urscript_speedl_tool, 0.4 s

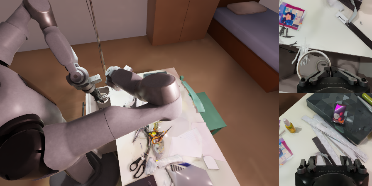R -40 754 562, 27 90 34, 80 -2 -60, 55. L -253 802 511, 21 97 9, 38 0 -92, 4. Camera 1260, 0 81 59, 100 0 0

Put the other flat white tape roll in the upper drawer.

speedl(in_tool([0.136, 0.036, 0.044, -0.14, 0.04, 0.32]), a=5) # right
rq_move(117) # right
speedl(in_tool([-0.081, 0.052, 0.080, 0.01, -0.03, -0.02]), a=5) # left
rq_move(255) # left
